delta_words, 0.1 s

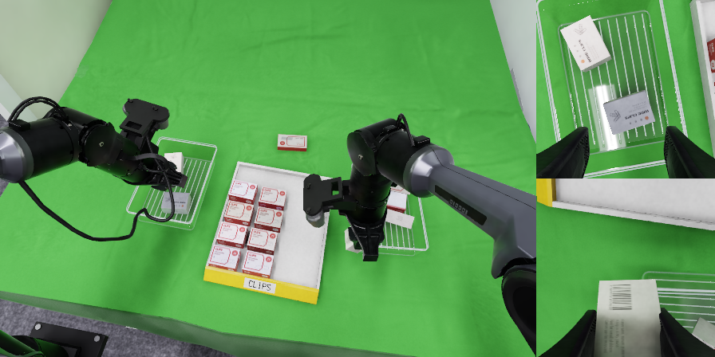R 157 586 244, 7 99 -14, 7 13 99, 37. L -200 561 349, 14 94 32, 93 -1 -37, 48. Camera 689, 0 85 52, 100 0 0

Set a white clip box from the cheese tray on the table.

R right 8 down 2 near 26 tipaway 2 ccw 2 tipright 8 close 11 L right 0 tipaway 0 open 1
